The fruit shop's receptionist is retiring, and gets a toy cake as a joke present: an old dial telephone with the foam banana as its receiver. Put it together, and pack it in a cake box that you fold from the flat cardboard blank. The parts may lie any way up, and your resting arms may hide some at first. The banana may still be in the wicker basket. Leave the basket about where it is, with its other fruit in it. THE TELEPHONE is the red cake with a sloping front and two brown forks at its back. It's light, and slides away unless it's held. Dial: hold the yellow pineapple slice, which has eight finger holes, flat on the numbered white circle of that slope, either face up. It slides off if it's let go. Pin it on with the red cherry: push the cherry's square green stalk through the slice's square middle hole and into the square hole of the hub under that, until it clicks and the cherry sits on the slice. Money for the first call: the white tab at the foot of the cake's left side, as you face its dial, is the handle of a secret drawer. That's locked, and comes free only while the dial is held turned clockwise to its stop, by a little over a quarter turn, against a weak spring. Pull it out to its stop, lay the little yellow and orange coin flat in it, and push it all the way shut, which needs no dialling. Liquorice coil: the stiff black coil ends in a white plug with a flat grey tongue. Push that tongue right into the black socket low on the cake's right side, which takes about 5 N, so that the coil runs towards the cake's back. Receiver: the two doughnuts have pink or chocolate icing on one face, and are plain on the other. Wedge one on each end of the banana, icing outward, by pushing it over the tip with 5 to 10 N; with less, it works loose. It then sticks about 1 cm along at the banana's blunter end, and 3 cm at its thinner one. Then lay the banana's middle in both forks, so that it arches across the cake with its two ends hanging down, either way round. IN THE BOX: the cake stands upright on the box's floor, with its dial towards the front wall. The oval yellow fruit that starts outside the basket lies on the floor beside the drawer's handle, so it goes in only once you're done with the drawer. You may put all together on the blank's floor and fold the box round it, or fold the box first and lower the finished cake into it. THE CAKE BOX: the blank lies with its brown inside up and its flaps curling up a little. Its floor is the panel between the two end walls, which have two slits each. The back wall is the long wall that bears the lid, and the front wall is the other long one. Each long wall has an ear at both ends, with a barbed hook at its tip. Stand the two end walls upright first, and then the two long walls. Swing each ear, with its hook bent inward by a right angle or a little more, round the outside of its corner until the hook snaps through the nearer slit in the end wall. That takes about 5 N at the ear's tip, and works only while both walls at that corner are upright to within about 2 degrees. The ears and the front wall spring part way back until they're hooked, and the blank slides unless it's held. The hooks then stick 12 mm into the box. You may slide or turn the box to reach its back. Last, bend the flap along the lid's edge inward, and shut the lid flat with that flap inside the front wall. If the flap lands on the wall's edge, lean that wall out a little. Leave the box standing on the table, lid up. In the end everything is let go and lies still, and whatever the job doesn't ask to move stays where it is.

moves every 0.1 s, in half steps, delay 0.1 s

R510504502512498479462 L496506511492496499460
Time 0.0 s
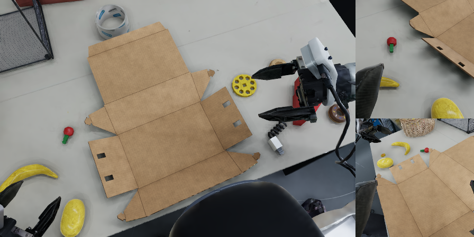C569 R532614305404528494503529596082e591616267 L438641271533546582594488469082e451626199

R518508505526496461462 L491510522485494501460
R523506507535494447476 L488516532478492500474
R524504505538492446494 L483520532478492502493
R526504510540492447500 L483524532478492502500
R528502515541494449500 L481528531479494505500
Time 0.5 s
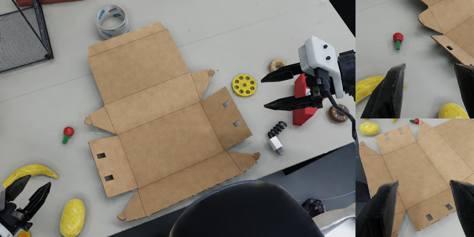C569 R537614306418557500504507600044e592606267 L436643276530555578595486474042e448624204

R533506521543492450500e504448489 L485530533480496507500
R537510527543490450500e503454486 L486534531481496510500
R542518535545484451500 L492534531485498511500
R546522543548482454500 L494534532484500513500
R553536546547480451500 L498532533486502514500
